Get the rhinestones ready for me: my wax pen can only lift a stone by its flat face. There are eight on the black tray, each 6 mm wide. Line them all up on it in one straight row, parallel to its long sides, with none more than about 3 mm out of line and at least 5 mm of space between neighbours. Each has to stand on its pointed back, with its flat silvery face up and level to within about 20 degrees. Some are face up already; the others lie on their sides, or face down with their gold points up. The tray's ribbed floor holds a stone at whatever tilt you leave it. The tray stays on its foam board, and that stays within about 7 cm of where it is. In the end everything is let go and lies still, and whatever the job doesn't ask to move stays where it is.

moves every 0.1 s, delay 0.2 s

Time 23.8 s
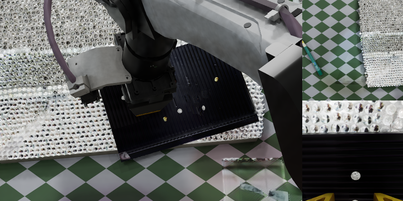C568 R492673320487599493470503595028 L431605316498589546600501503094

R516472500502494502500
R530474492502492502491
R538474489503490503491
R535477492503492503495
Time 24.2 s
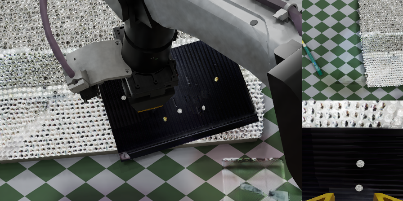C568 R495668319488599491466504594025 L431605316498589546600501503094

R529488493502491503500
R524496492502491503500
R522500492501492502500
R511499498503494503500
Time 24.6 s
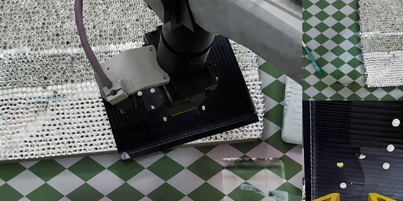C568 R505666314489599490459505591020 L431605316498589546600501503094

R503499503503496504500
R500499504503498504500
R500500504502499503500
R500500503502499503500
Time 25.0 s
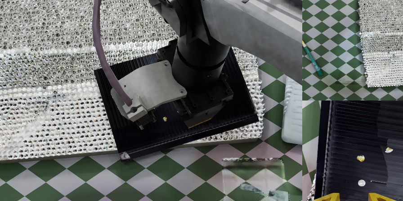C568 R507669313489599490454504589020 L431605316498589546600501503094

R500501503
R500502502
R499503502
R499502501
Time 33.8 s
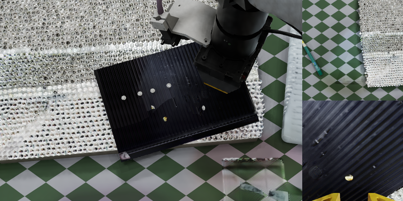C568 R522670326498600498545502589020 L431605315498589546600501503094

R494504499
R496503498
R497501499
hold
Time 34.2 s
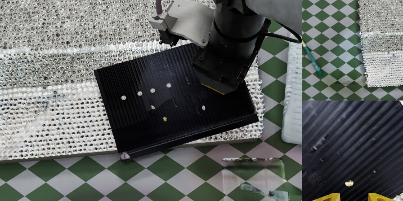C568 R521671327498600500547501588020 L431605315498589546600501503094

hold
hold
hold
hold
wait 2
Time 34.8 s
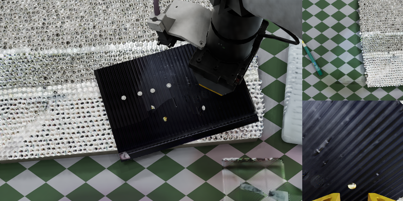C568 R520671327498600500547501588020 L431605315498589546600501503094

hold
R499503500
R498506500
R497507500
R498509499
R498511499
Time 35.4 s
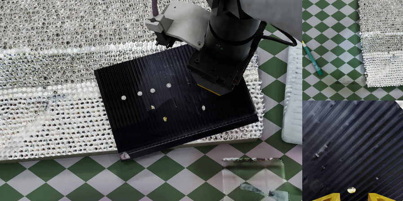C568 R520672327498600501547500588020 L431605315498589546600501503094

R499510498
R500507498
R500504499
R500504499
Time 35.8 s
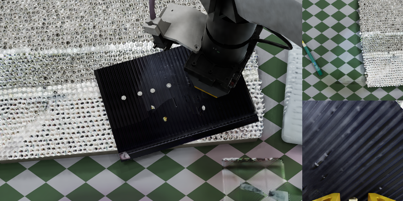C568 R519674327498600501547500588020 L431605315498589546600501503094

R500503500
hold
hold
hold
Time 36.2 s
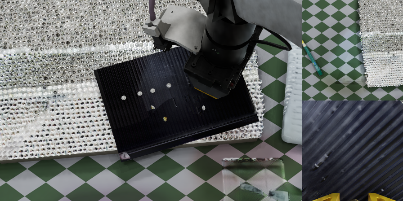C568 R519674327498600501547500588020 L431605315498589546600501503094

hold
R500500500
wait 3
R500500500500500500485
R500500500500500500485
R499500499500500501495
hold
hold
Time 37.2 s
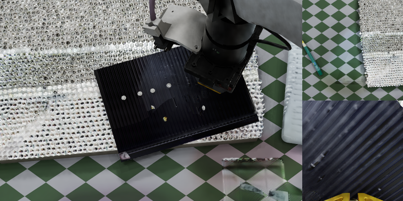C568 R520674327499600501547499588005 L431605315498589546600501503094

hold
R498495500499500501506
R498489502
R496481505
R494473510502499503500
R492472513506495508500
R493475512508491513500
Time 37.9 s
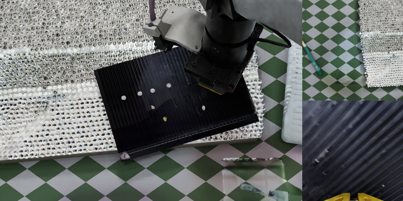C568 R520673327500600498547502588005 L431605315498589546600501503094

R495475508509486517500
R497473506511484521500
R498471504510482523500
R495472502509481523500
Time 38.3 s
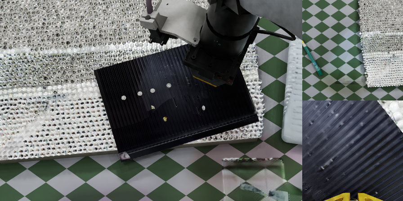C568 R517671329487599503538502592005 L431605315498589546600501503094

R492473501509480524500
R491474499508480525500
R491473499508480526500
R490472499508480526500
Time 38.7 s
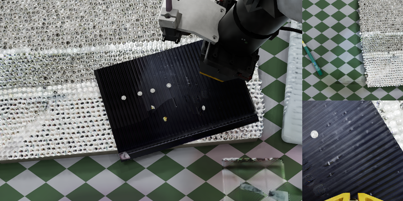C568 R516668329466594503522505597005 L431605315498589546600501503094

R489472499508480527500
R488474498506480527500
R489478497504480527500
R488480499503480527500
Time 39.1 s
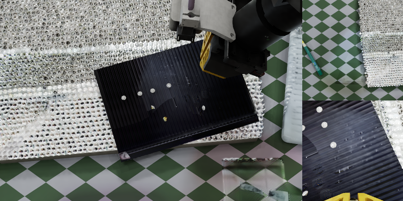C568 R514664329444583498504505600005 L431605315498589546600501503094

R488478503504481528500
R488475506505482528500
R489476507506484527500
R490478509507486525500
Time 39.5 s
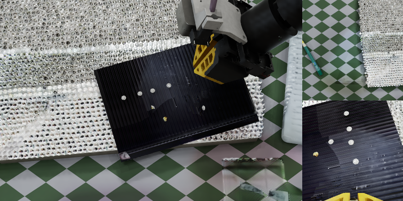C568 R511664325429568480484512598005 L431605315498589546600501503094

R487487507508491520500
R485495506510495515500
R487496504508498510500
R493500500503499506500
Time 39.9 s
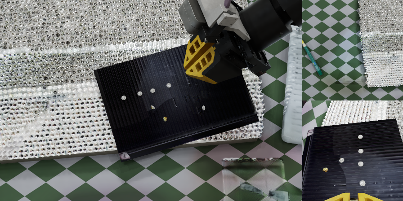C568 R508663326421554473471506596005 L431605315498589546600501503094

R496504498501499504500
R498506500501500504500
R499505499501500504500
R499503500501500503500
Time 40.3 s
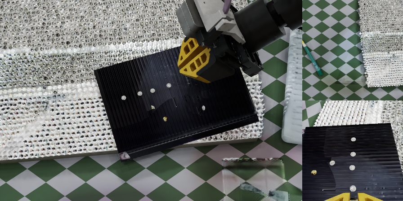C568 R507666326419553473471504596005 L431605315498589546600501503094

R499499500501500503500
R500499501502500503500
R500500501502500503500
R501502501501500503500
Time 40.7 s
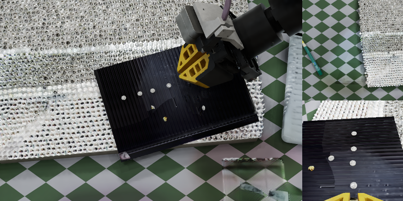C568 R507669326419553473470504595005 L431605315498589546600501503094

R501500501501500503500
R501497501502500503500
R501495502502501503500
R500494502502501503500
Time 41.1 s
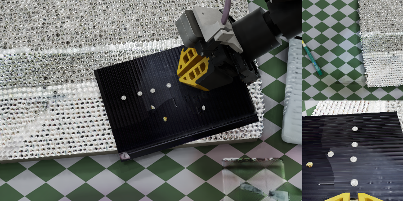C568 R507671325419552472470504595005 L431605315498589546600501503094

R501493502502501503500
R501493502501501503500
R500493502
R499494502
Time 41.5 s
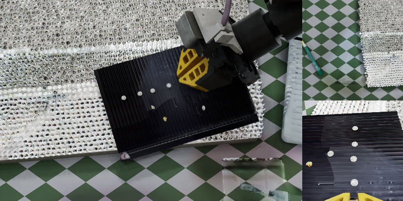C568 R506671325419552472470503595005 L431605315498589546600501503094

R500495502
R501496502
R501496502
R501497502
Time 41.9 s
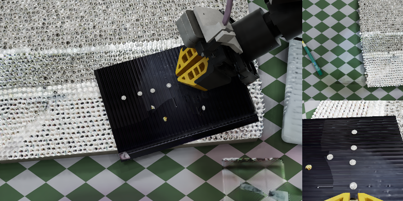C568 R506670325418550473470503595005 L431605315498589546600501503094

R501497502
R501497502
R501497501
R500497501
R500497501
R500497501
R500498501
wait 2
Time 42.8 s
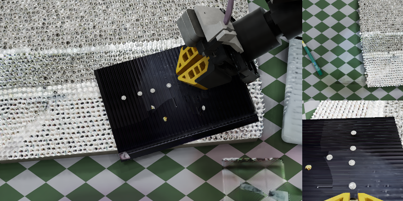C568 R506670326418550473470502595005 L431605315498589546600501503094

hold
R500503500
R500506500
R500506499
R501509498
R501511497
R501511496
R501511496
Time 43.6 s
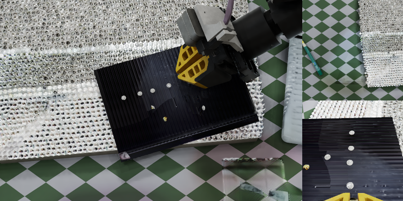C568 R506670326418551474470500595005 L431605315498589546600501503094

R501510496
R501510496
R501510496
R501510496
R501509496
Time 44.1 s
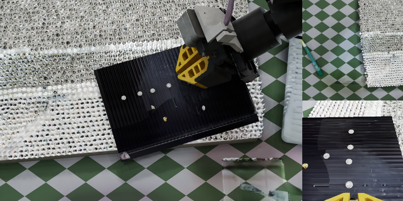C568 R506670326418551474470500595005 L431605315498589546600501503094

R501508497
R500508497
R500506498
R500504498
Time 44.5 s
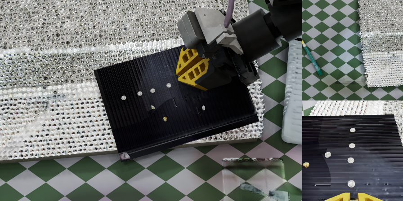C568 R506671326418550474470501595005 L431605315498589546600501503094

hold
hold
hold
R500500500500500500521
R500500500500500500521
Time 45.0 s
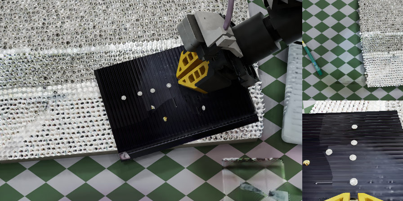C568 R506672325418550473470502595005 L431605315498589546600501503094

R500500500500500500512
hold
hold
hold
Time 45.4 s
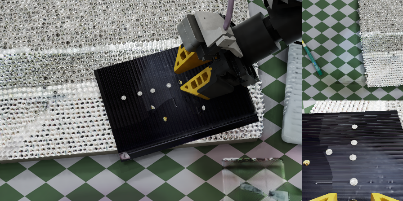C568 R506672325418550473470502595024 L431605315498589546600501503094

R498495500
R497489500
R495483500501500498500
R493477502502500497500
R495476503505500490500
R494476503509499485500
R495478503511499479495
R497482503511499476495
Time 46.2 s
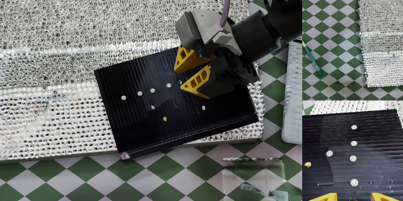C568 R506669325423558474471504595024 L431605315498589546600501503094

R499486504511500473500
R501486506513500472500
R503484509514501472500
R504482511515501473500
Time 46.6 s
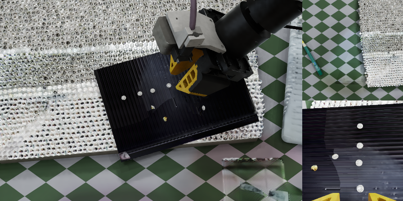C568 R505669323439575475469506595020 L431605315498589546600501503094

R505483511515501473500
R507484510515501472500
R507484510516501472500
R507483511516501472500
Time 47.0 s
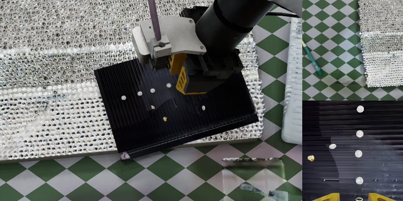C568 R506669324462591481469507595020 L431605315498589546600501503094

R507482512516501475500
R506483513516501477500
R505489512513501483500
R502493510511501489500
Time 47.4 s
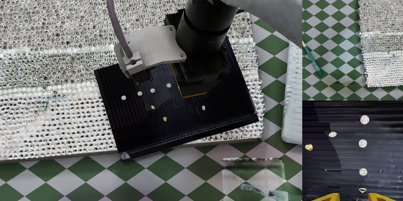C568 R508669324490599491469506595020 L431605315498589546600501503094

R501496509508501493500
R500497506506500495500
R497499505505499497500
R496502503504499498500
